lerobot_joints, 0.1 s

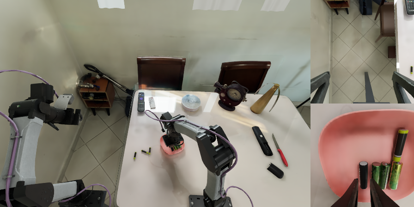R joints 32 109 71 -52 0 7, 287 -133 40, 1 0 -100, 42 -91 0, 16. L joints 13 74 90 -78 5 12, 277 356 305, 48 1 -88, -1 -100 -2, 90. Camera -109 -49 885, 64 2 -76, 4 -100 0
{"right_j1.pos": 31.7, "right_j2.pos": 109.1, "right_j3.pos": 71.1, "right_j4.pos": -51.7, "right_j5.pos": 0.1, "right_j6.pos": 7.1, "right_grip.pos": 18, "left_j1.pos": 12.5, "left_j2.pos": 73.9, "left_j3.pos": 90.3, "left_j4.pos": -77.9, "left_j5.pos": 5.4, "left_j6.pos": 12.2, "left_grip.pos": 100}

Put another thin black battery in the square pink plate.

{"right_j1.pos": 28.2, "right_j2.pos": 102.5, "right_j3.pos": 72.7, "right_j4.pos": -59.6, "right_j5.pos": 0.1, "right_j6.pos": -3.2, "right_grip.pos": 18, "left_j1.pos": 12.5, "left_j2.pos": 73.9, "left_j3.pos": 90.3, "left_j4.pos": -77.9, "left_j5.pos": 5.4, "left_j6.pos": 12.2, "left_grip.pos": 100}
